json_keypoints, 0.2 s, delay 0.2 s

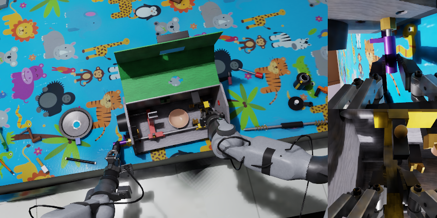R 564 -156 310, 70 4 -71, -4 100 1, 17. L 489 195 275, 85 -21 -48, -50 -3 -86, 16. Camera 105 84 1605, 35 -6 -93, -17 -99 0
{"right": {"points": [479.9, -160.2, 394.9, 565.1, -174.3, 309.5, 563.5, -137.6, 309.9]}, "left": {"points": [387.4, 221.0, 332.8, 480.2, 194.9, 259.1, 498.2, 196.0, 290.1]}}

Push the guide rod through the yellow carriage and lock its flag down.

{"right": {"points": [480.4, -159.7, 395.3, 565.9, -179.8, 310.0, 563.8, -131.1, 310.4]}, "left": {"points": [387.0, 220.0, 333.0, 483.7, 194.0, 266.2, 493.8, 194.6, 283.5]}}
